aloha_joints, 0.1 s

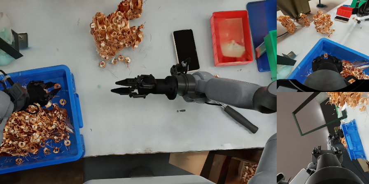R joints -12 57 -86 66 130 -37 -81, 336 66 216, -3 92 38, -31 36 -88, 49. L joints 72 -37 -18 -96 -11 25 43, 379 288 32, 35 -46 -82, -79 -61 0, 22. Camera 161 8 1245, 15 -1 -99, -5 -100 0
[1.263, -0.642, -0.323, -1.668, -0.185, 0.441, 0.743, 0.25, -0.202, 0.997, -1.509, 1.146, 2.267, -0.647, -1.412, 0.55]

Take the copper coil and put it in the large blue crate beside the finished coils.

[1.262, -0.642, -0.323, -1.668, -0.184, 0.439, 0.743, 0.42, -0.202, 0.997, -1.509, 1.146, 2.267, -0.647, -1.412, 0.55]
